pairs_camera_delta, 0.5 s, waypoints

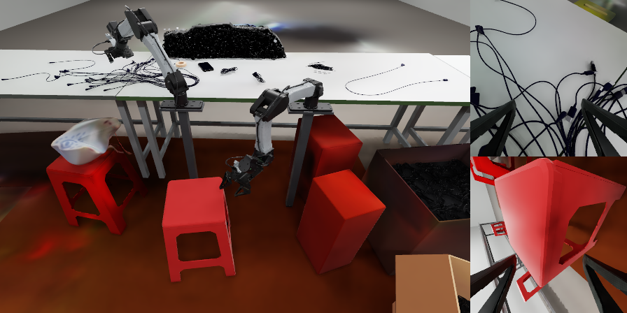R -28 159 1146, -70 63 34, 67 44 60, 98. L -704 -590 1473, -50 21 84, 70 -47 54, 98. Camera 598, -1 -76 -65

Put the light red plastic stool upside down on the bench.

R: position x=-30 y=+36 z=+18 rotation rx=-2.7 ry=-6.0 rz=+7.8 | L: position x=+0 y=+0 z=+0
